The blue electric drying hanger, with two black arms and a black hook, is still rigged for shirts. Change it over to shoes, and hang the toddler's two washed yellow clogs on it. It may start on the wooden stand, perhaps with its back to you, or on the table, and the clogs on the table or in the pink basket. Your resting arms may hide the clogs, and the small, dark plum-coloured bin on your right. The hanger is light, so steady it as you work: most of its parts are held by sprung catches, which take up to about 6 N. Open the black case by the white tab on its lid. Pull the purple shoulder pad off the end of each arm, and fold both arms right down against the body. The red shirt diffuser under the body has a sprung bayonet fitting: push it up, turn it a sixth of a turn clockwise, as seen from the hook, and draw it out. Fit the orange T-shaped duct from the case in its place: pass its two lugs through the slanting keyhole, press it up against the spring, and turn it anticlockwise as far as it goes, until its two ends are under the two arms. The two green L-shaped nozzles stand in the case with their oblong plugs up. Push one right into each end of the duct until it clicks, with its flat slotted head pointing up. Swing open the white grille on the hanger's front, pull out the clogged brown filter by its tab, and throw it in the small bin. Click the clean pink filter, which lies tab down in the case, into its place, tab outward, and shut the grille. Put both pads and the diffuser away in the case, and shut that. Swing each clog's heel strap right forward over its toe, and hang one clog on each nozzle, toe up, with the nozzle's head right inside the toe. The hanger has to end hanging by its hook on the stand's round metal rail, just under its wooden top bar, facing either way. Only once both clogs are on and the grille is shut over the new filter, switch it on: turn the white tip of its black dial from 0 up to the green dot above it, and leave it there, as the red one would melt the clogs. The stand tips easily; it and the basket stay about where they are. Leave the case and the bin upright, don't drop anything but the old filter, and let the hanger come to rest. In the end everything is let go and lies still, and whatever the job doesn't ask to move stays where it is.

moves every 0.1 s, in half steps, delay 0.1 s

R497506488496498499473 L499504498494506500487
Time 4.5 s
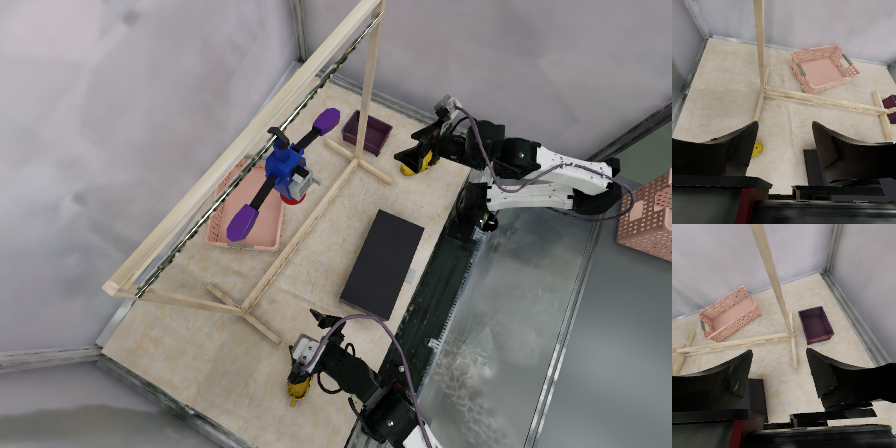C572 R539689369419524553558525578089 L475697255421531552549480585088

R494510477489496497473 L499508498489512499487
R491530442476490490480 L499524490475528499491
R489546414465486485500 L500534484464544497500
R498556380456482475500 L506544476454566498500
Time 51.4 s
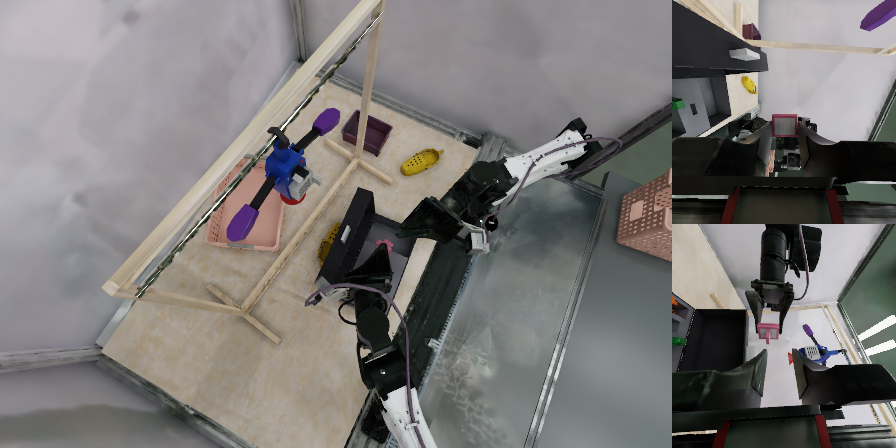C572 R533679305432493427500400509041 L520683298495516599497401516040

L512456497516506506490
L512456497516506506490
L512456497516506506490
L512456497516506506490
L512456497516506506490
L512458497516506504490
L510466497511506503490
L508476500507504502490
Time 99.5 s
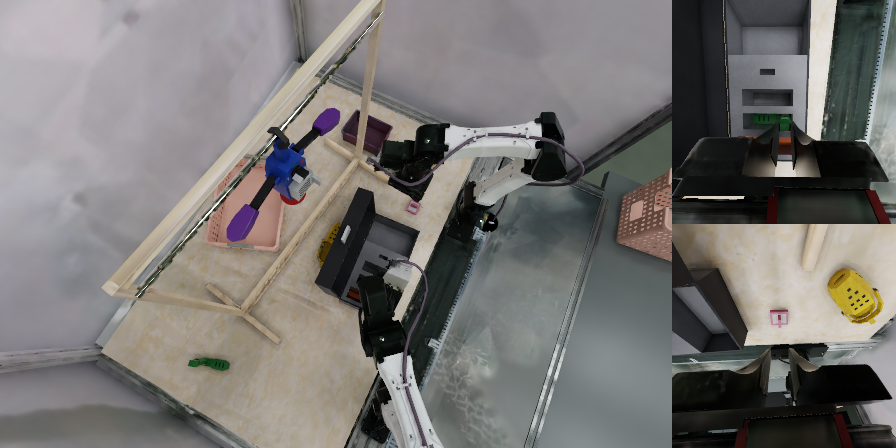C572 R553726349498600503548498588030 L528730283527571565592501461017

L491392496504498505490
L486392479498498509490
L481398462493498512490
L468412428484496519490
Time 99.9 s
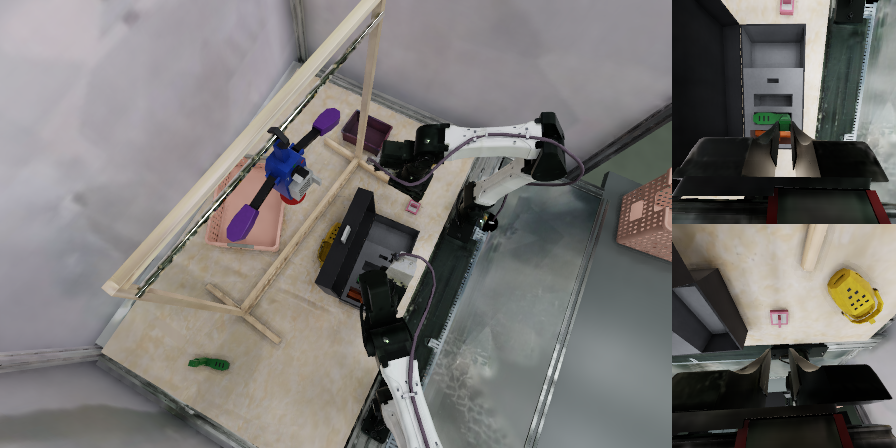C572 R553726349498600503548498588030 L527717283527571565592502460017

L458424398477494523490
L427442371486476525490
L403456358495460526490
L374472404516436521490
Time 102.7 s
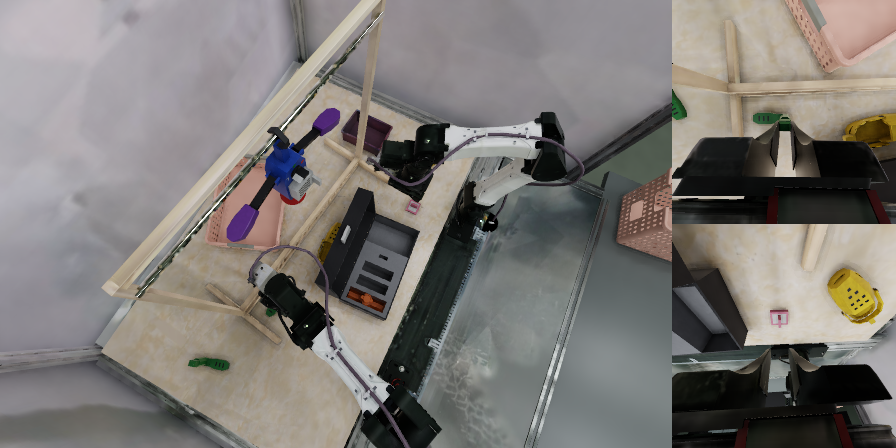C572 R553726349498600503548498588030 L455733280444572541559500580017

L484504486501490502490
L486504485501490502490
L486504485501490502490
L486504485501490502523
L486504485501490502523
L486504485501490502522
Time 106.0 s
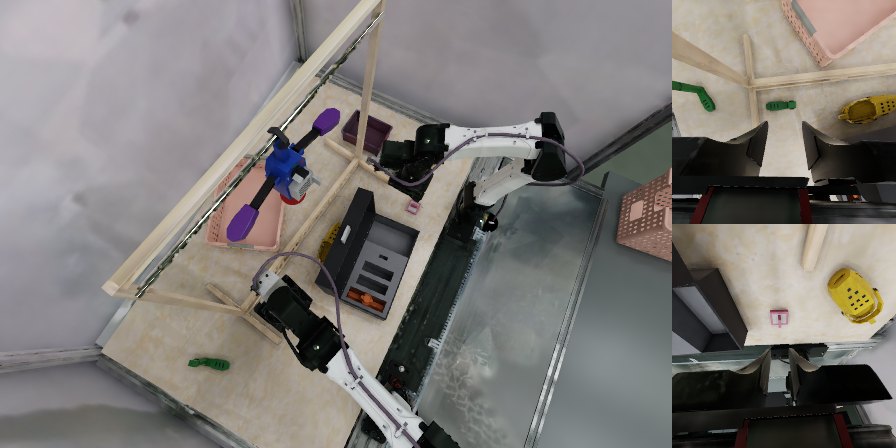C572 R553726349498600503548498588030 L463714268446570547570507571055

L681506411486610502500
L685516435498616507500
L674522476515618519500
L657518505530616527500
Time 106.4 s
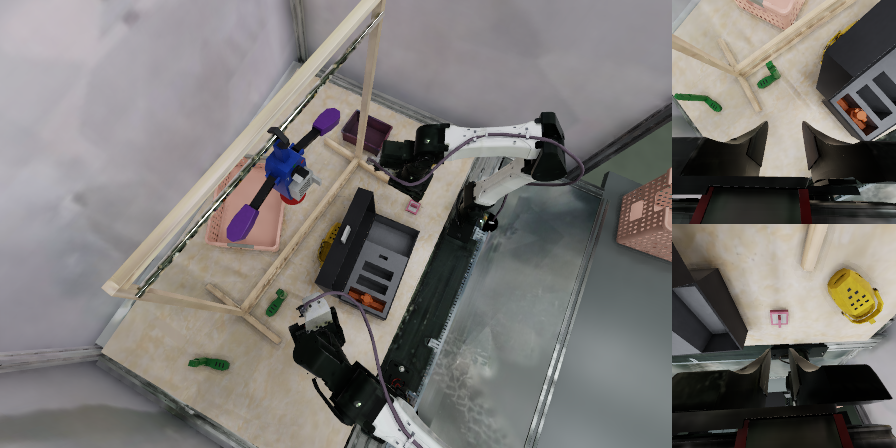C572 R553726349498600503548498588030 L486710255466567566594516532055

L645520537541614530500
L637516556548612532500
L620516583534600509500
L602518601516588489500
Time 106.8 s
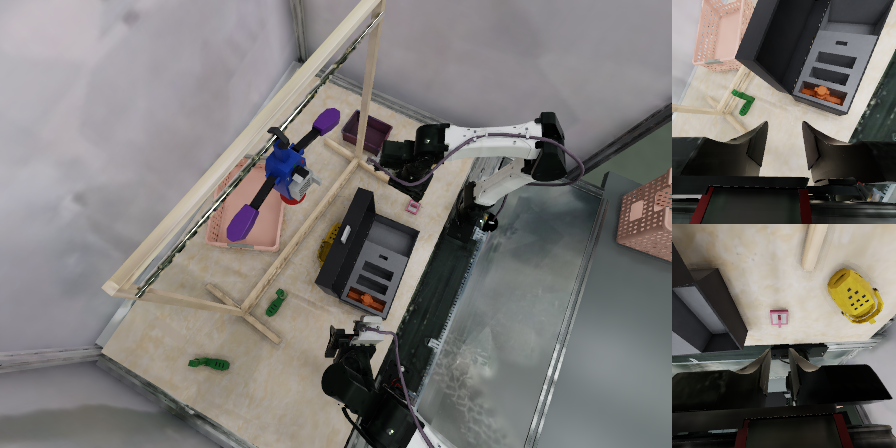C572 R553726349498600503548498588030 L501713258490551585596529495055

L581528598484562473500
L557544582459536465500
L535534559454514475500
L520532542454500483500
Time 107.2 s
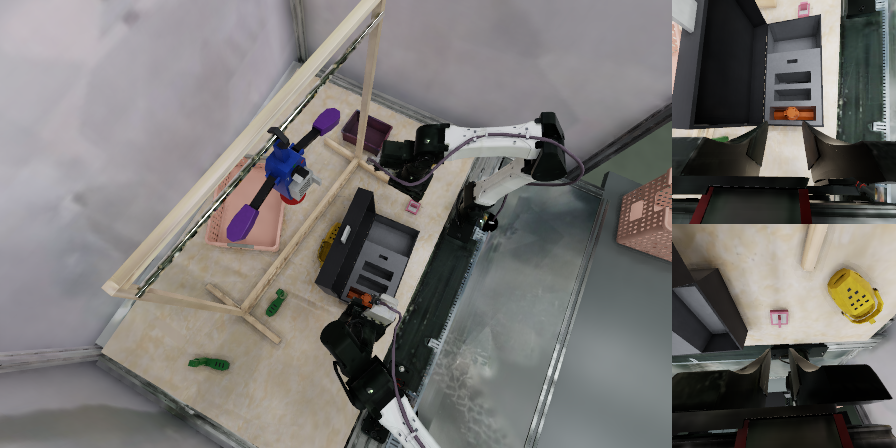C572 R553726349498600503548498588030 L514719274527559576590512459055

L513528519462492490500
L514528505467492492500
L511522495476492494500
L510514491484496494500
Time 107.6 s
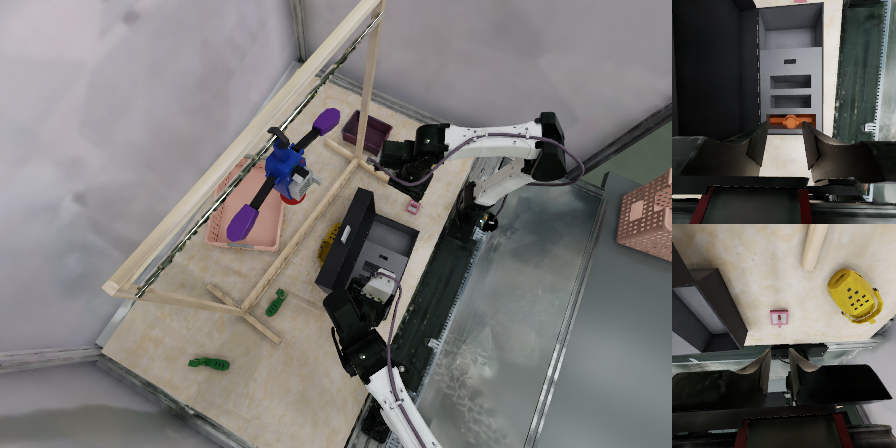C572 R553726349498600503548498588030 L515722278526568568591505460055

L510510491488498495500
L510508491490500494500
L512508492492500494500
L512508492494502493500
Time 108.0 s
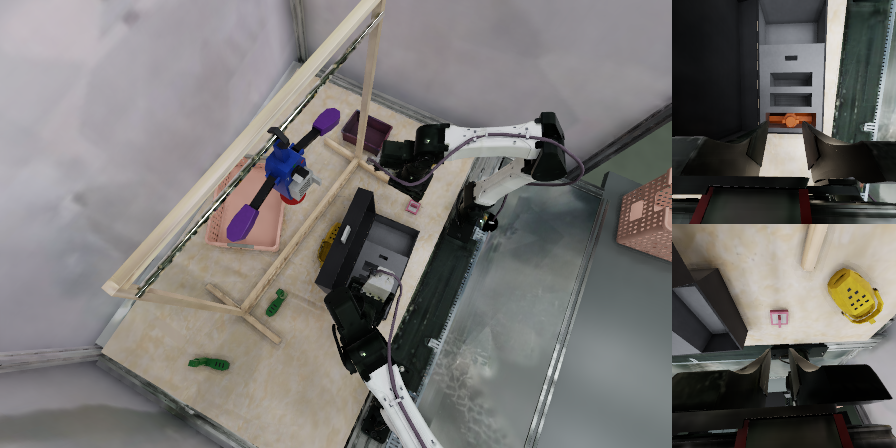C572 R553726349498600503548498588030 L514723277525570567592504461055

L512508492494502493500
L512508492494502493500
L515508494494502493500
L517508493494502493500
L514508492494502493500
L512508492494502493500
L512508492494502493500
L512508492494502493500
L513508494494502493500
L513508494494502493500
L513508494494502493500
L513508494494502493500
L513508494494502493500
L511506495495502495500
L510502497
L506498498
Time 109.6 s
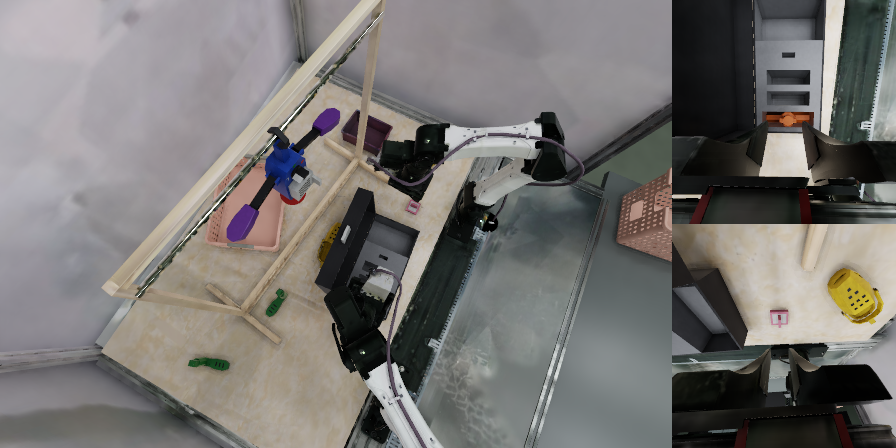C572 R553726349498600503548498588030 L516724276527571565592501460055

L504498501
L502496501
L502496501
L502496501
L502496501
L502496501
L502496501
L502496501
L502496501
L501496502
L502502501
L504508501501500498500
L504520501
L504532501
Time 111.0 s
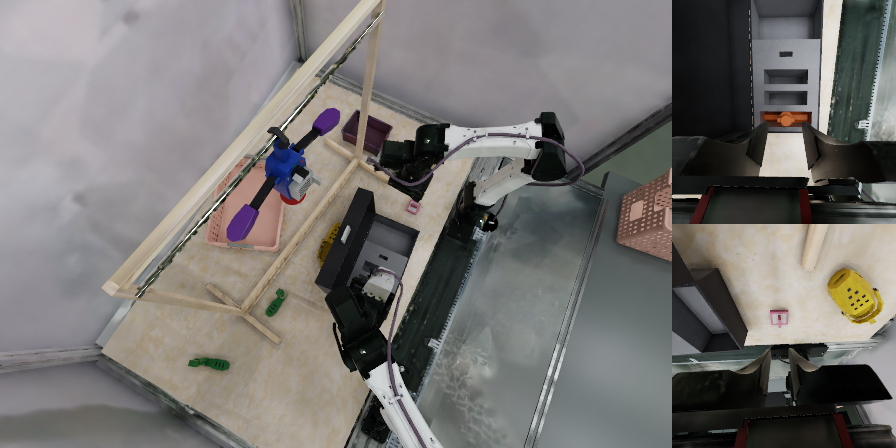C572 R553726349498600503548498588030 L516724276528571564592500460055

L502546501
L502552499499500498500
L499548502500498500500
L499542504
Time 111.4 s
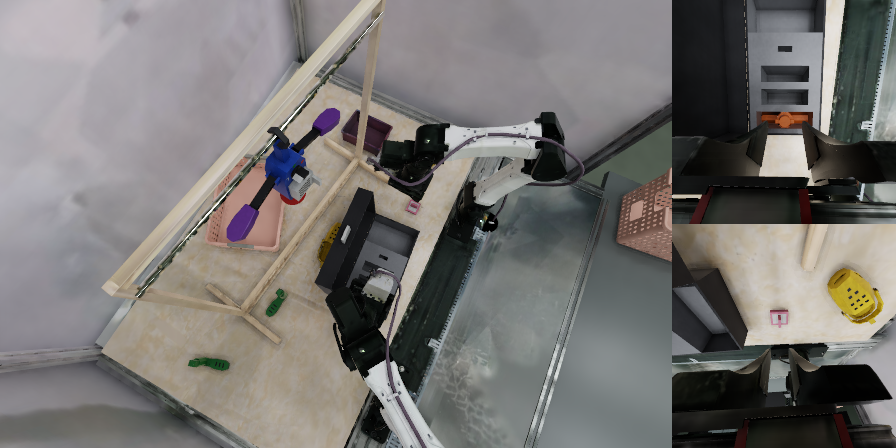C572 R553726349498600503548498588030 L516729276528572564592499461055

L499536504
L499534502
L497530503
L498528501
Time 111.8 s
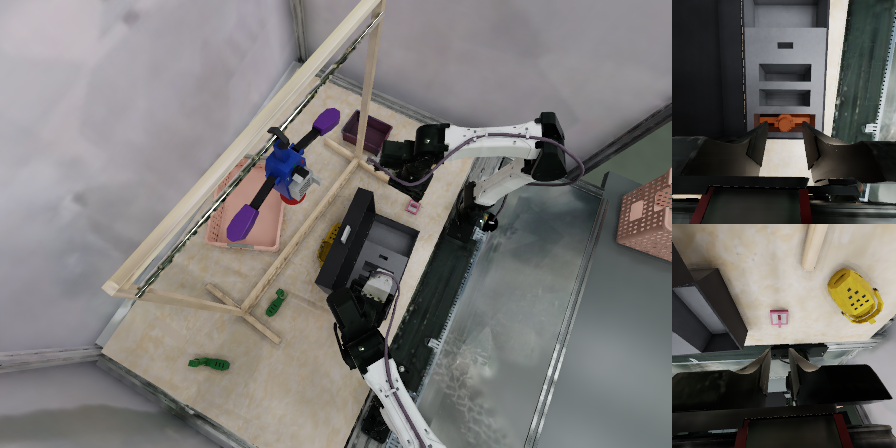C572 R553726349498600503548498588030 L517732276528571564592499461055

L498528501
L498526499
L499522496
L499520496
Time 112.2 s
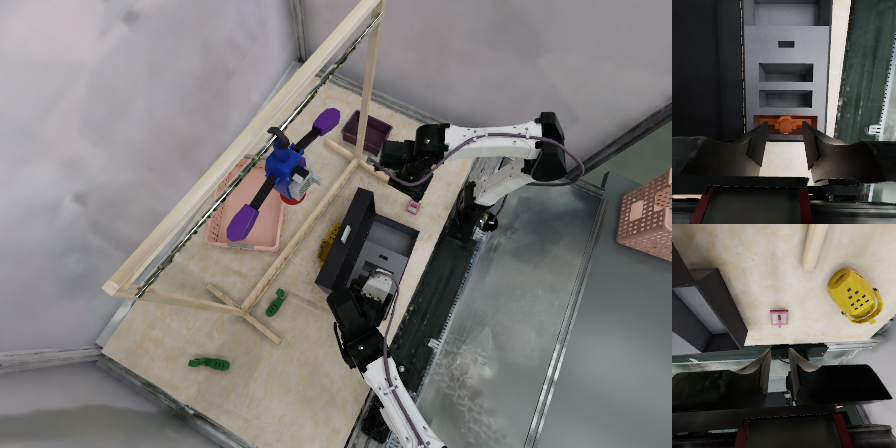C572 R553726349498600503548498588030 L516734277528571565592500461055

L499518496
L499514496
L499510496500500500500
L499510496
L499510496
L499510496
L499510496
L499510496
L499510498
L501510498
L501508498
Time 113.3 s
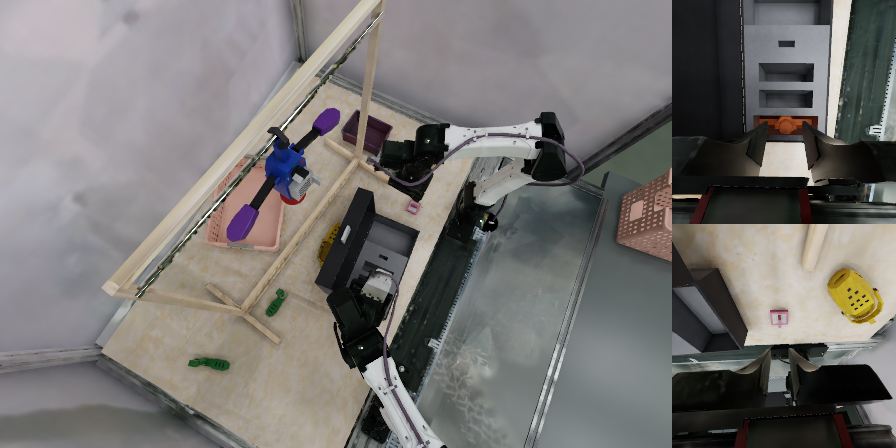C572 R553726349498600503548498588030 L516734277528571565592500461055

L500506500
L500506500
L500504500
L500506500
L500506500
L500506500
L502506499
L502506499
L502504499
hold
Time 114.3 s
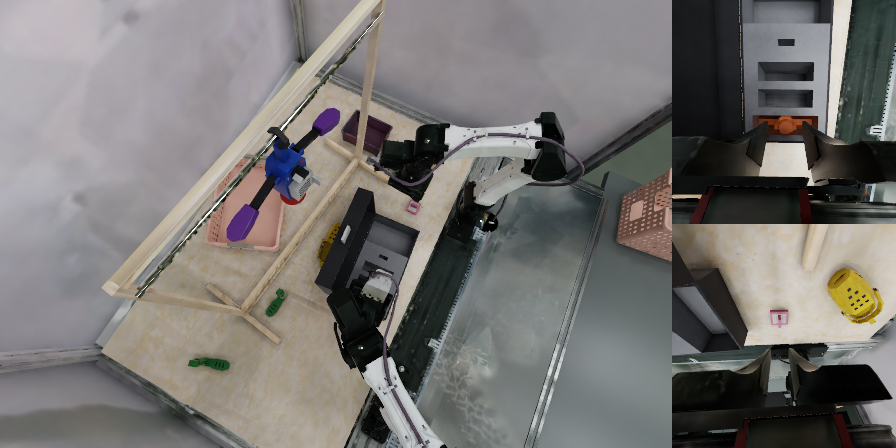C572 R553726349498600503548498588030 L517734277528571565592500461055

hold
L500502500500500500460
L500502500500500500460
L500502500500500500460
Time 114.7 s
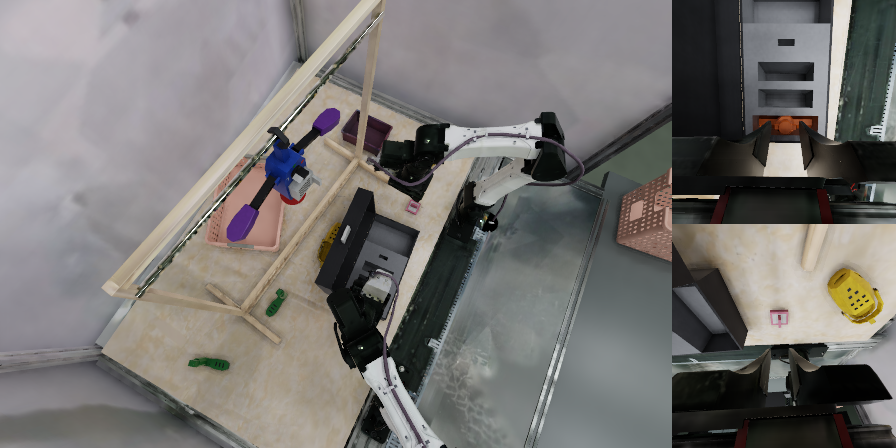C572 R553726349498600503548498588030 L517734277528571565592500461039

L498504499500500500467
L498504499500500500467
L499504498500500500467
L500504500
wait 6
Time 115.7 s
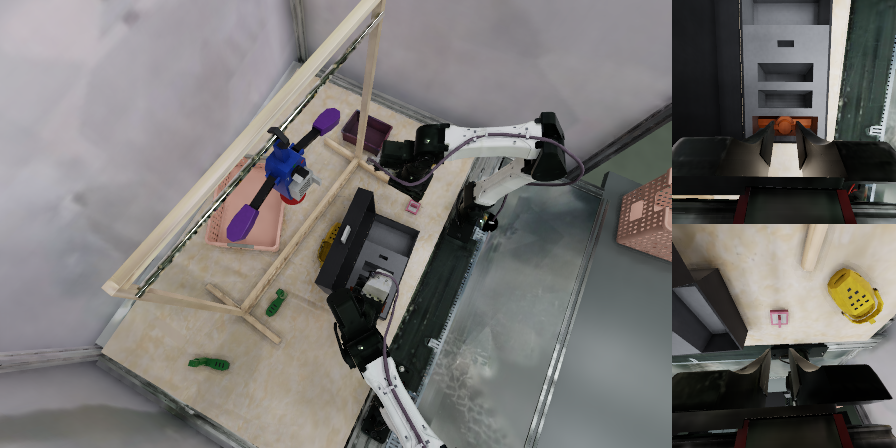C572 R553726349498600503548498588030 L517734277528570565592500461034

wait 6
L498492499499500502490
L496480499499500504490
L498454499
L498430499
L496400495501496496490
L496378493504492491490
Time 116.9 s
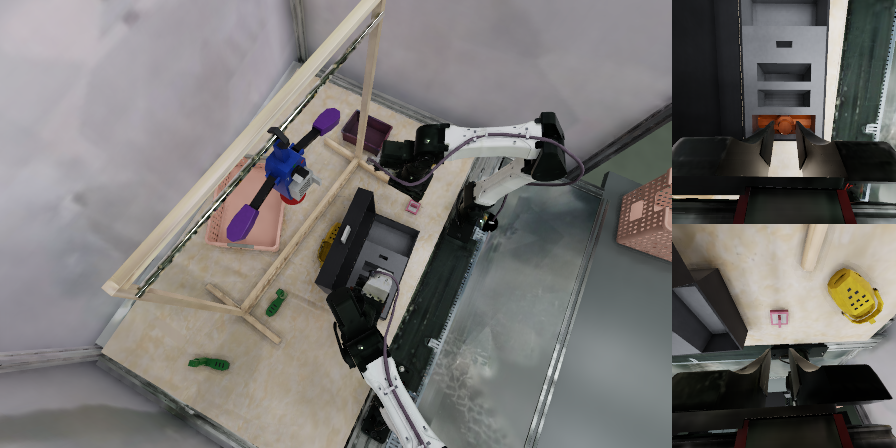C572 R553726349498600503548498588030 L517730277529571564592499460034

L503380474504484470490
L505384459506474453490
L508388444512462428490
L517386439515456411490
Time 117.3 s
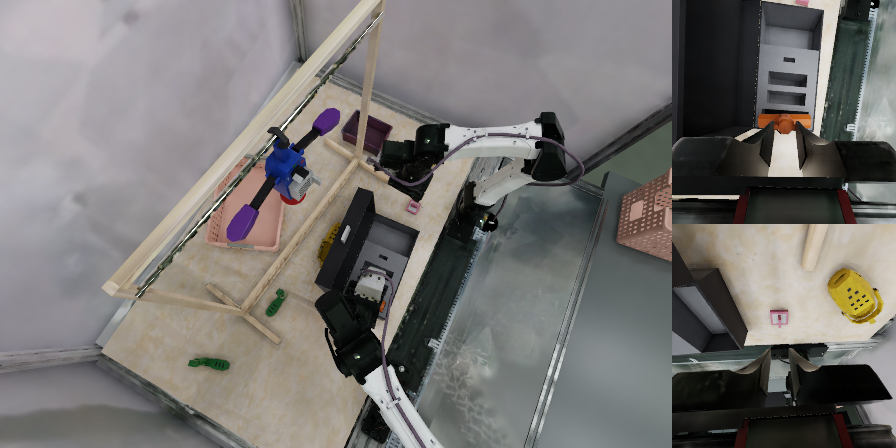C572 R553726349498600503548498588030 L514718274530567568595489469034

L518372443524450398490
L516356452533448394490
L493342460541446393490
L474334466548444396490
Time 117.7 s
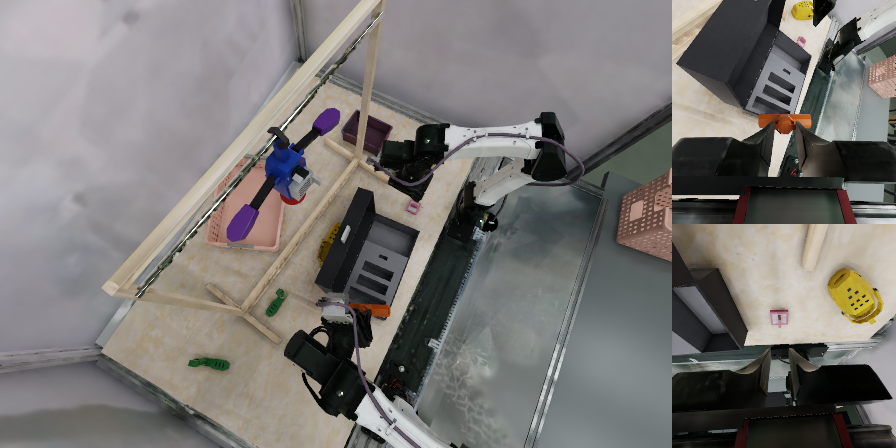C572 R553726349498600503548498588030 L509704265529543586584446499034

L431344469548446402490
L398360470548450408490
L380402477537460422490
L373440483528470434490
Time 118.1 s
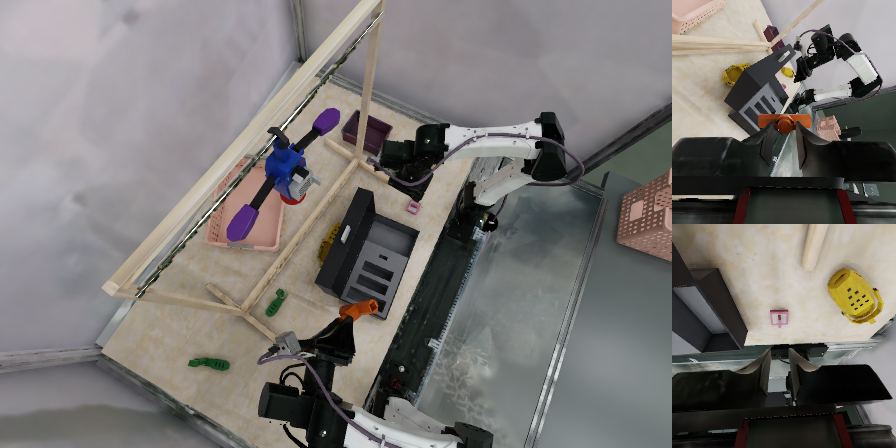C572 R553726349498600503548498588030 L492690260509516598551414510034

L382470493518478452490
L382490499510482462490
L388502506506484467490
L391504509505484474490
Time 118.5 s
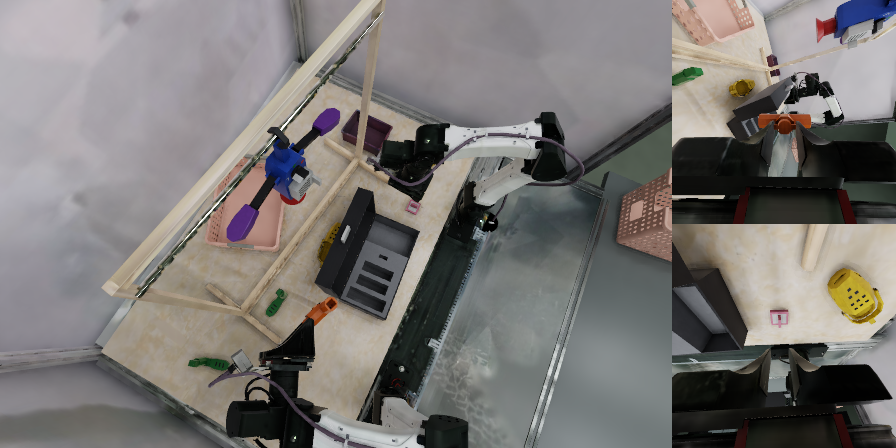C572 R553726349498600503548498588030 L474692260501510599528404510034

L398508515504484478490
L405512517504482482490
L411514522504482484490
L416514527506482484490
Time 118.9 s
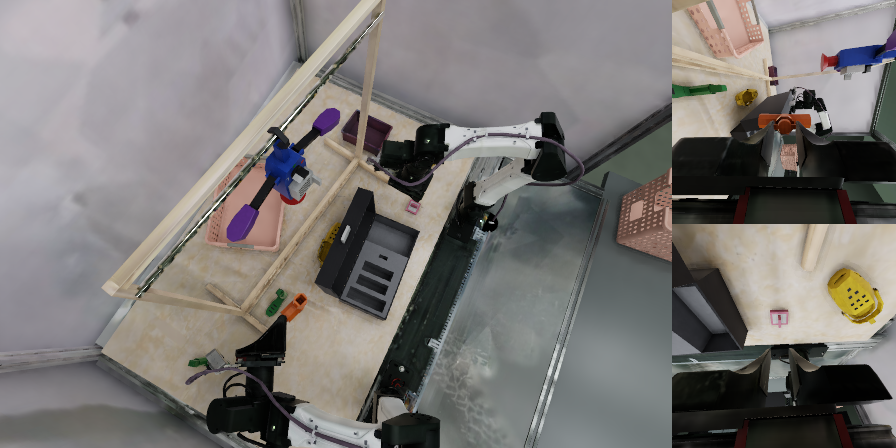C572 R553726349498600503548498588030 L461698262496509600514401509034

L425512529508482485490
L433508535511482487490
L445506534513484488490
L453504532514484492490
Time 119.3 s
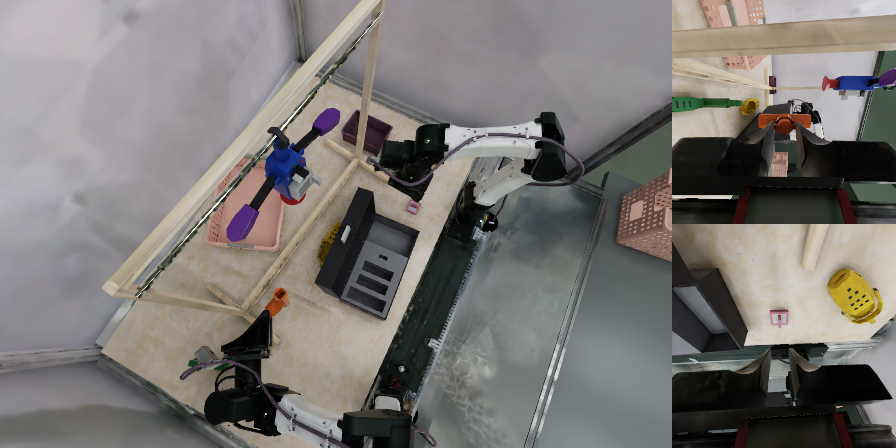C572 R553726349498600503548498588030 L453704265491507599503400507034

L465512522512486497490
L473518516509488502490
L480512510507490504490
L482506509504492507490
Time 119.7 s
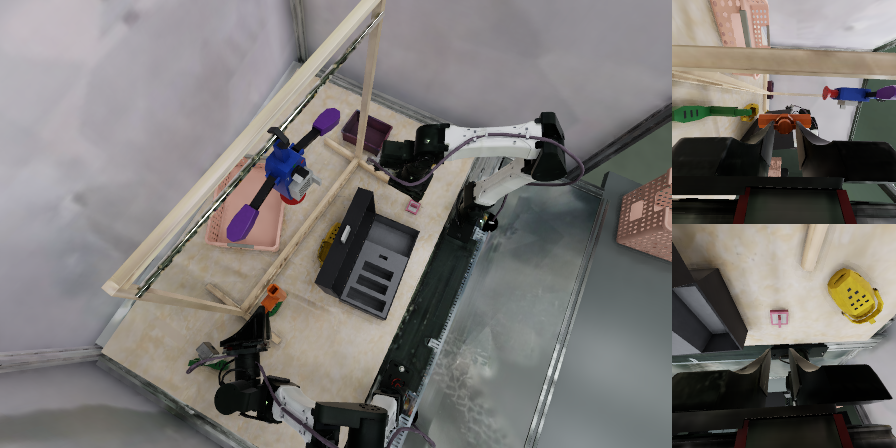C572 R553726349498600503548498588030 L449711267488503599496400503034

L484492509504494507490
L484484509502494508490
L486482508502494508490
L486482508501494504490
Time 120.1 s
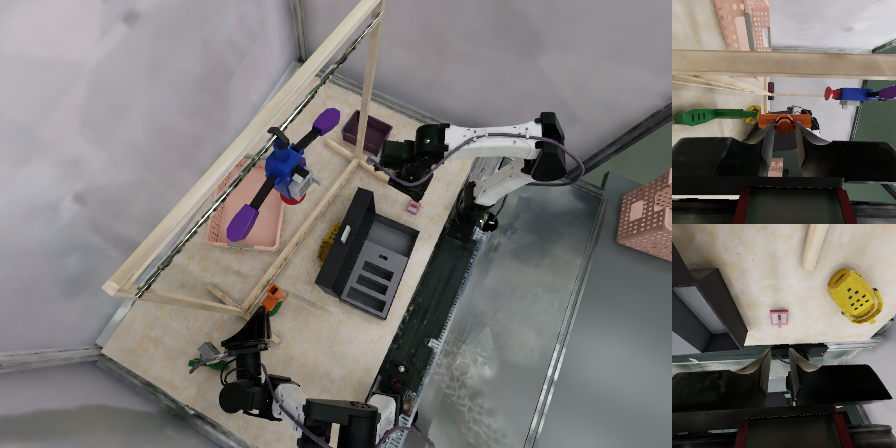C572 R553726349498600503548498588030 L449713268488502599498400502034

L485480506502494506490
L485478506502494506490
L485478506501494504490
L485480506501494504490
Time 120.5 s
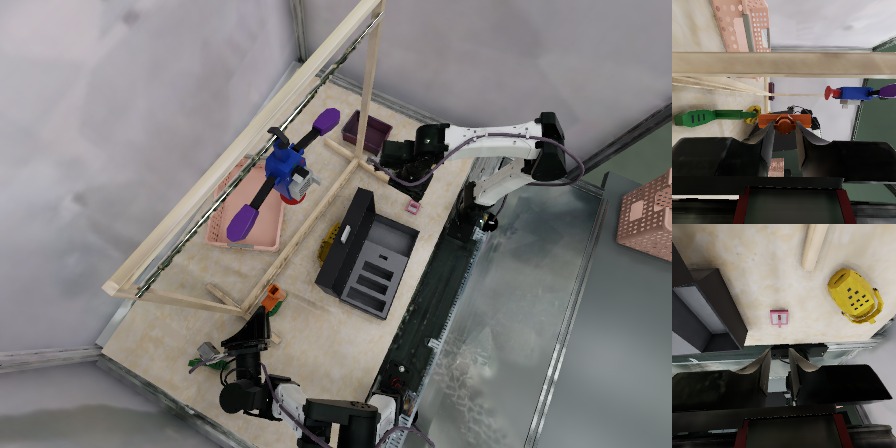C572 R553726349498600503548498588030 L449713268488501599499400501034

L485480506501494504490
L485480506501494504490
L485480506501494504490
L485480506501494504490
L485480506501494504490
L487480506
L488480503
L490480503
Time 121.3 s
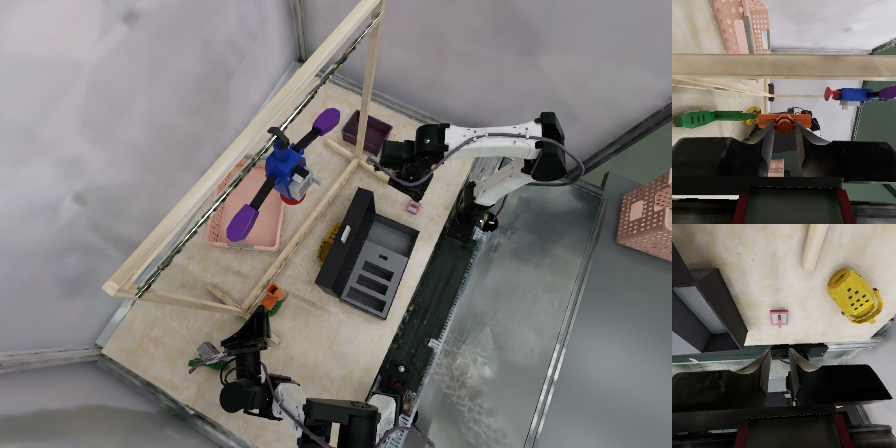C572 R553726349498600503548498588030 L448713268486502599499400501034

L492480500
L492480500
L492480500
L492480502
L492480502
L492480500
L494480502
L494480502
L494480500
L494480500
L495490504501498504490
L495498505502498501490
L496504507502496501490
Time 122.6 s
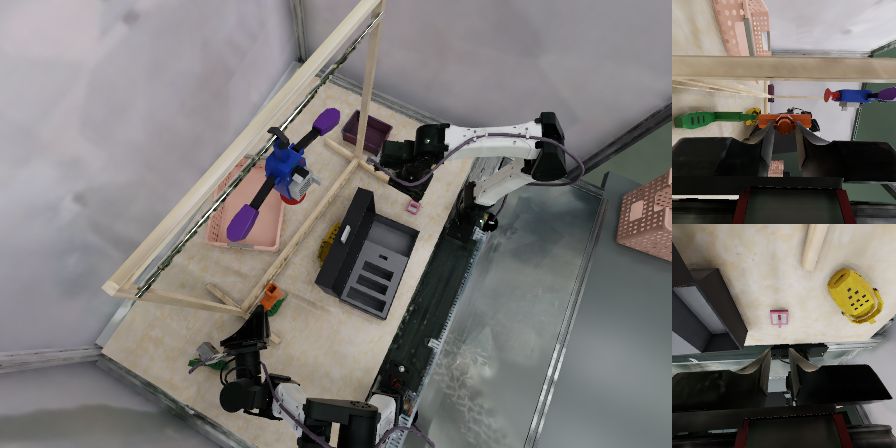C572 R553726349498600503548498588030 L448713268485501599499400501034

L498506507
L500514506
L502518506501496496490
L502524506501496496490
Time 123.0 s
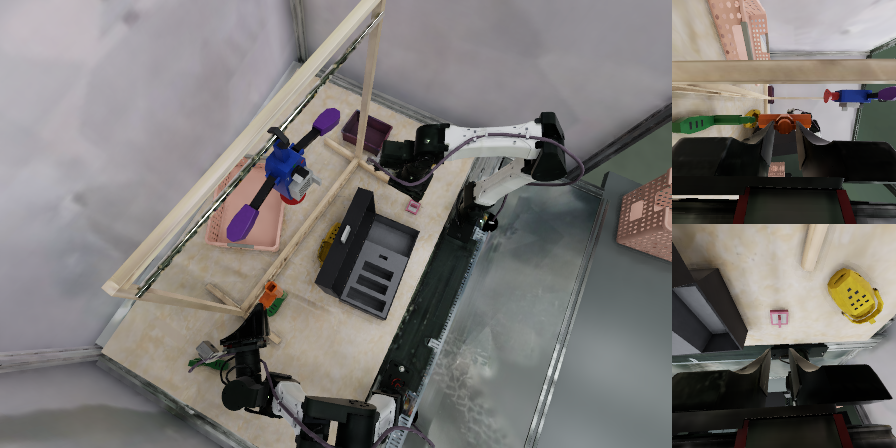C572 R553726349498600503548498588030 L448713269485500599500400500034

L501520504501496496490
L501514502
L500508500
L500506500
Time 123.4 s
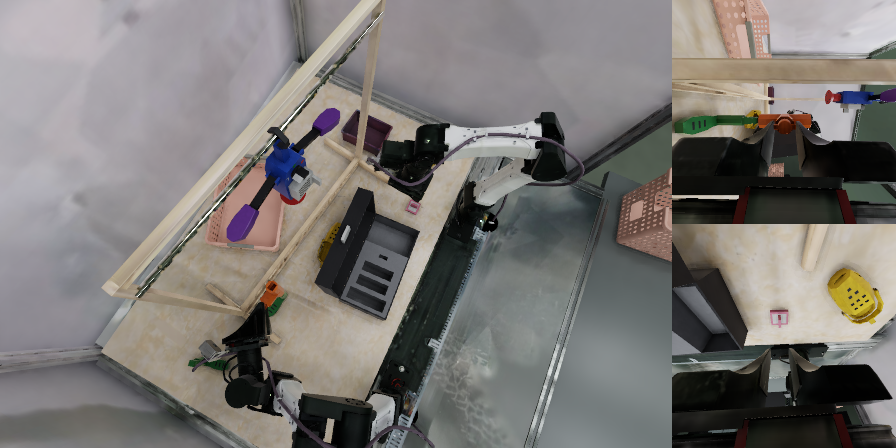C572 R553726349498600503548498588030 L448715270484500599499400500034

L500504500
L498502499500500500490
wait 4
L498506499500498500490
L499512498
L499516498499496498490
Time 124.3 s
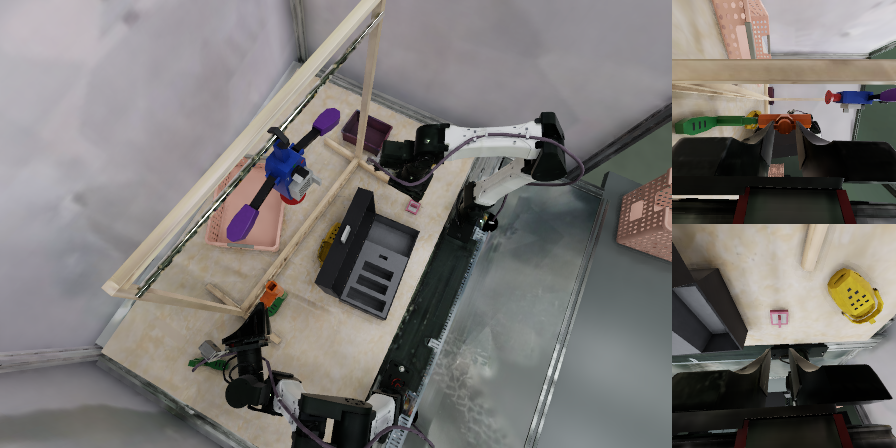C572 R553726349498600503548498588030 L448715270484500599499400500034

L501518498
L501520496
L501522496
L501520496
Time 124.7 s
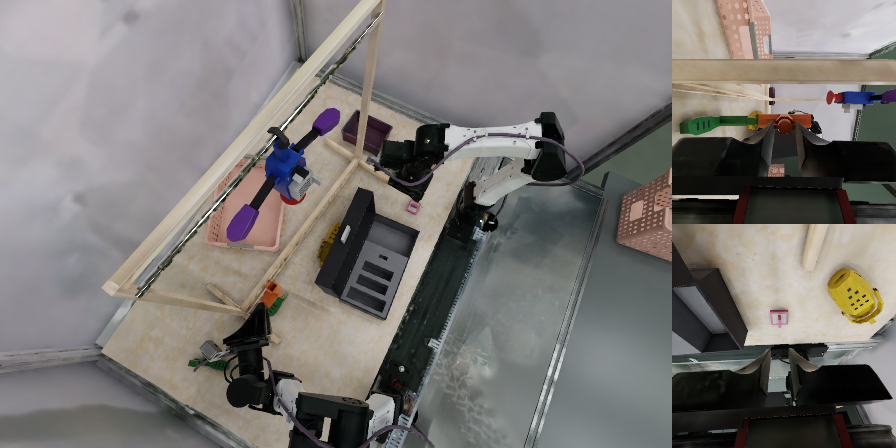C572 R553726349498600503548498588030 L448717270483500599499400500034

L501518496
L501510496
L501508496
L503506497
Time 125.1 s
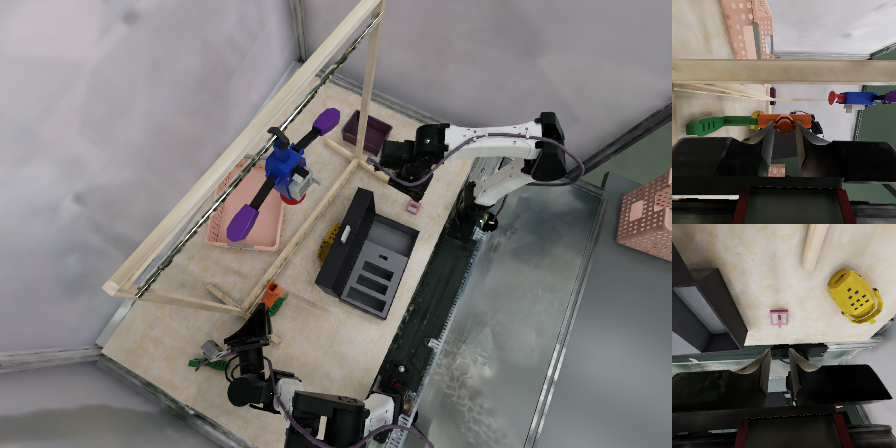C572 R553726349498600503548498588030 L448718270483500599499400500034

L503506497
L503504497500500500490
L502500499
hold
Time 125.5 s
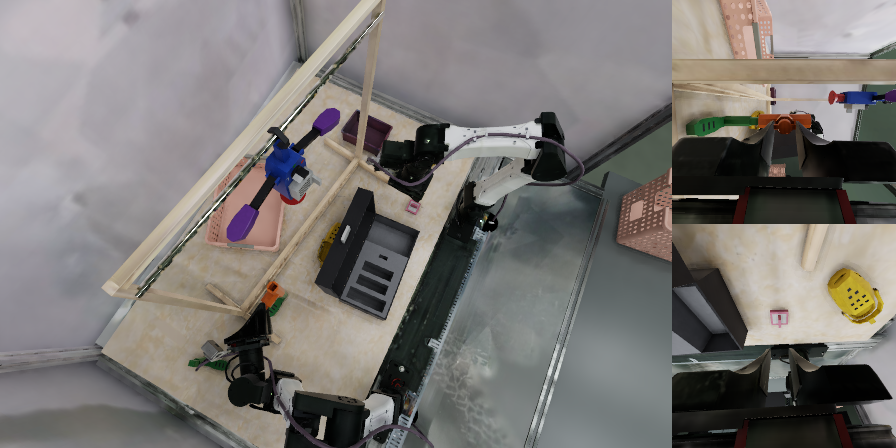C572 R553726349498600503548498588030 L448718270483500599499400500034

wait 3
L501508498
L501516498
L501526498
L501532498
L503530497
L504526499498500501490
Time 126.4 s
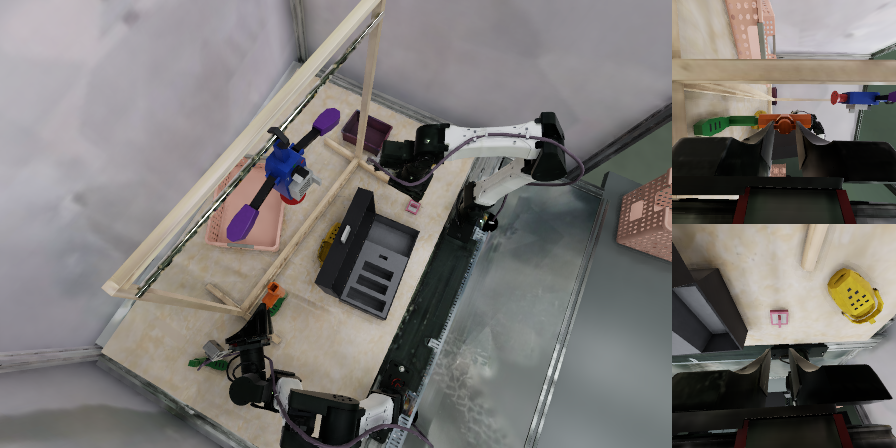C572 R553726349498600503548498588030 L448721270483500599499400500034

L504526499
L506532498495500497490
L506534498
L506528498
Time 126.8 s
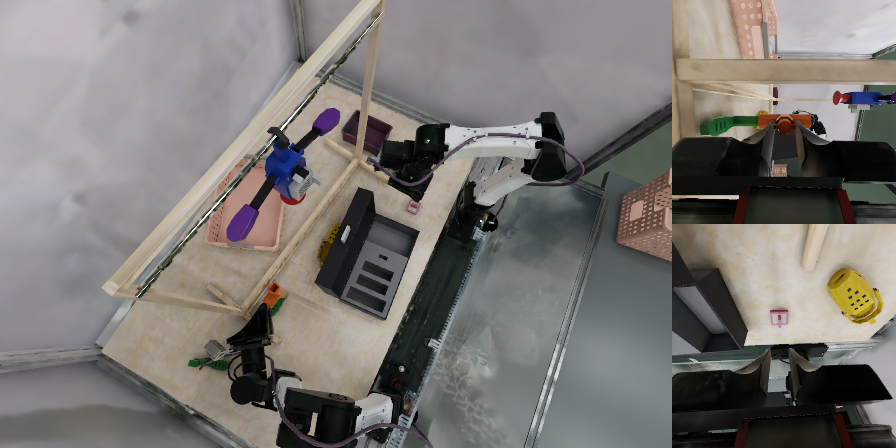C572 R553726349498600503548498588030 L448723270483500599499400500034

L506528498
L505528496
L505528496
L506528498
L504520499
L504514499498500501490
L503508497
L502502499501500502490
L502502499
hold
L501502498
L501504498
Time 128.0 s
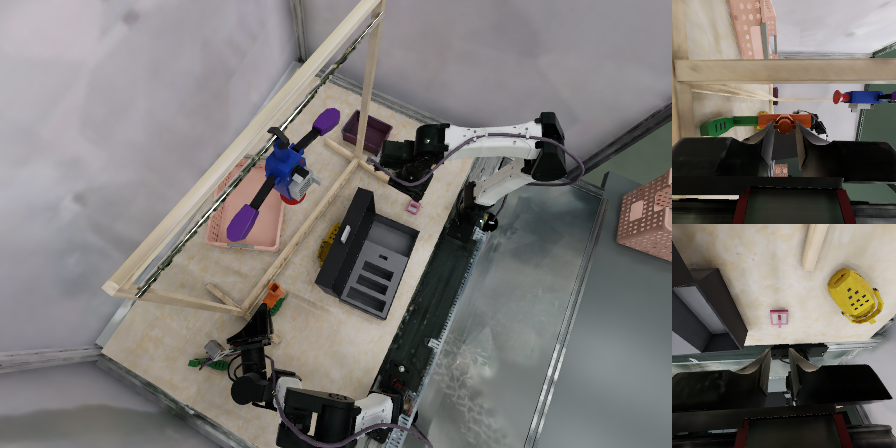C572 R553726349498600503548498588030 L448723270483500599500400500034

L501504498
L502504499
L502504499
L502504499
L502504499
L502504499
L502504499
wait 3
L500486500
L498472499
L502448493499498504490
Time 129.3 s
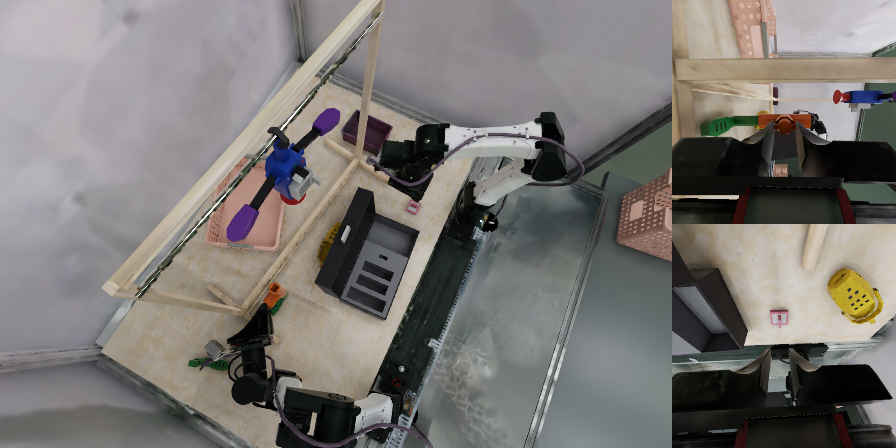C572 R553726349498600503548498588030 L448723270483500599500400500034

L506424486498496509490
L515414465494490539490
L520418443489482567490
L514446424479478591490
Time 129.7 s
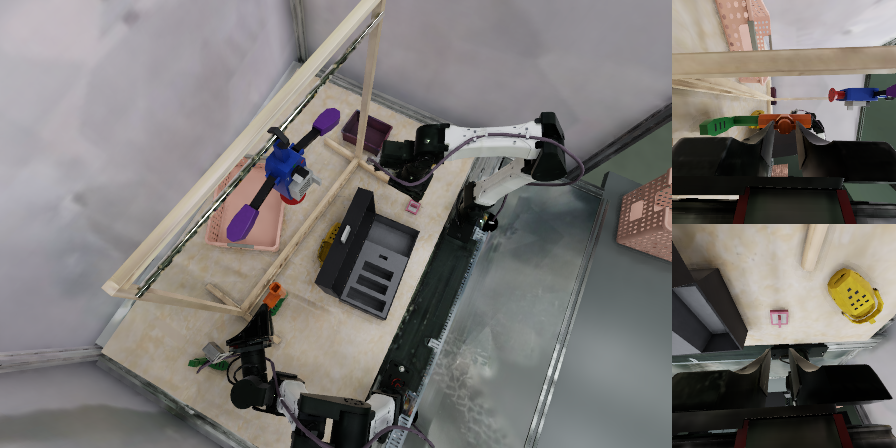C572 R553726349498600503548498588030 L450713267480499598511401501034

L511468418470476603490
L502482423460480612490
L499490428452482615490
L488488435447488616490
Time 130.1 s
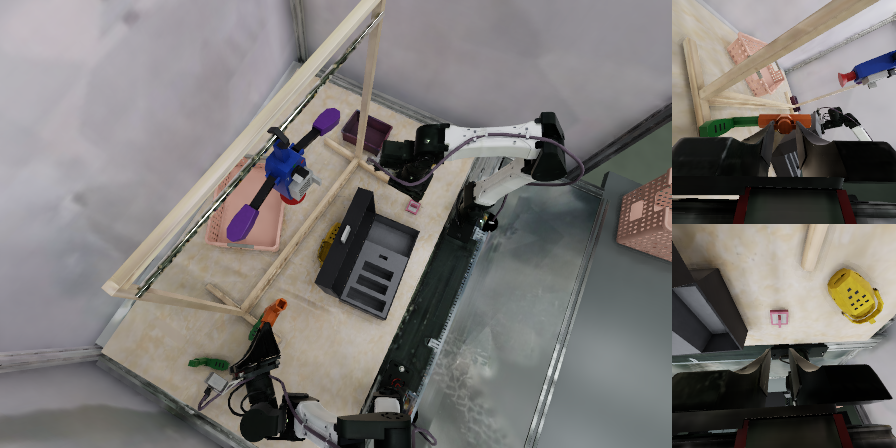C572 R553726349498600503548498588030 L450709254467500594555419520034

L483486438442492615490
L480486443439496612490
L477480446437500612490
L474470449436506617490
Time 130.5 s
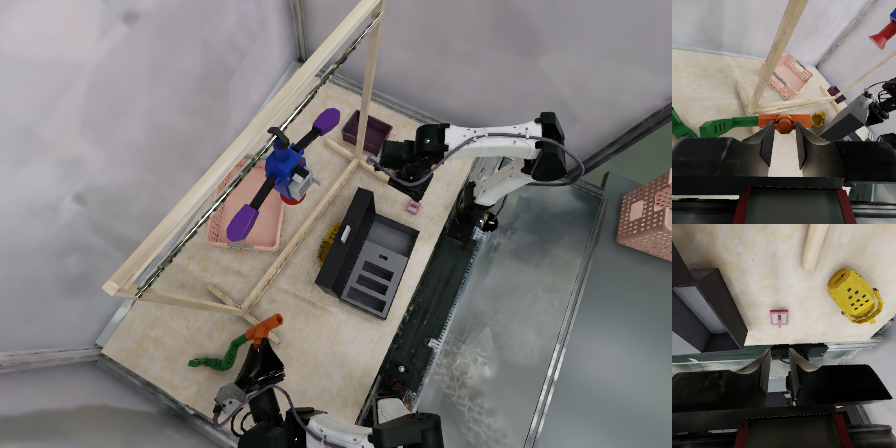C572 R553726349498600503548498588030 L448709246460506591582457539034

L470466452435508617490
L457466456435510617490
L449466458435510617490
L436462462436510621490
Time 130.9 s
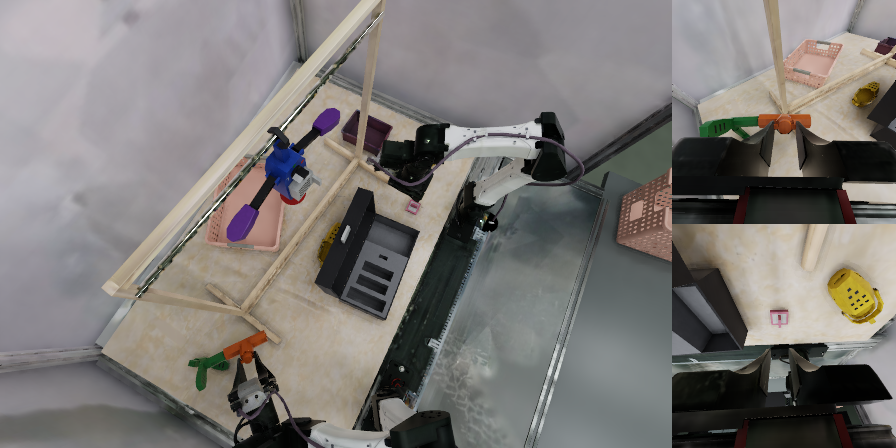C572 R553726349498600503548498588030 L442707240457512590590514541034

L424460463435510626490
L409462471437508627490
L402462477440506630490
L406466482445504627490
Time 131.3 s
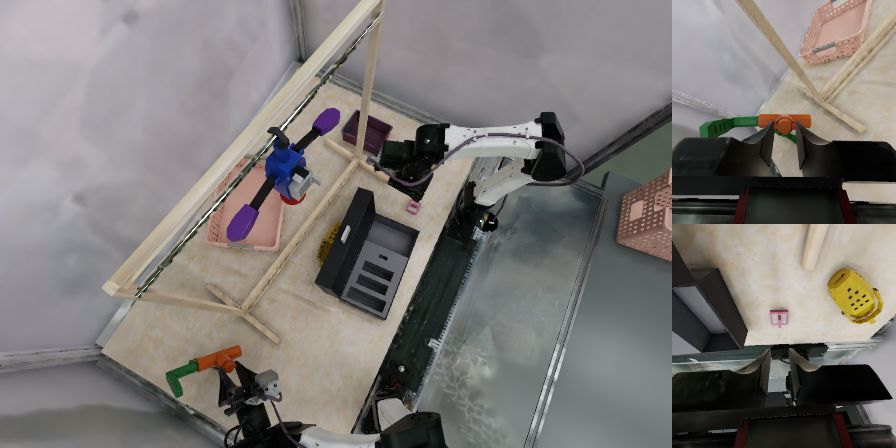C572 R553726349498600503548498588030 L432707235454514588570566526034

L411464487452502627490
L428462493459500617490
L443460495465498607490
L466478499475500582490
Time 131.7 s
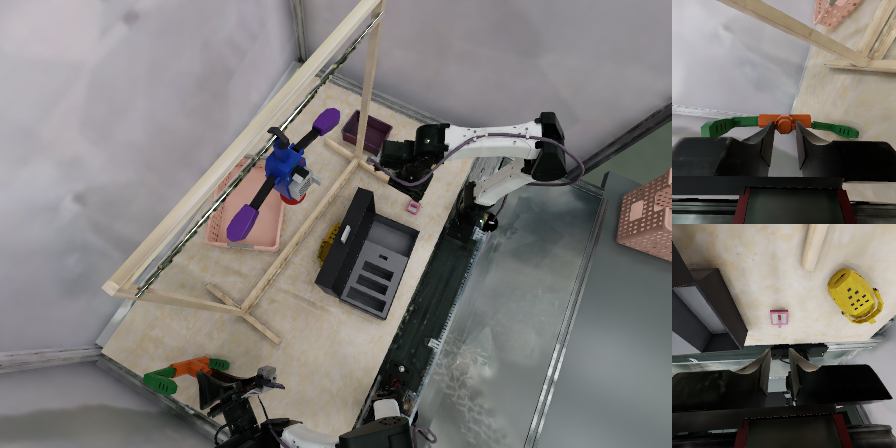C572 R553726349498600503548498588030 L418710232449508585527596507034

L482492503481500561490
L493498506489502542490
L498498507492502531490
L498484507494502524490
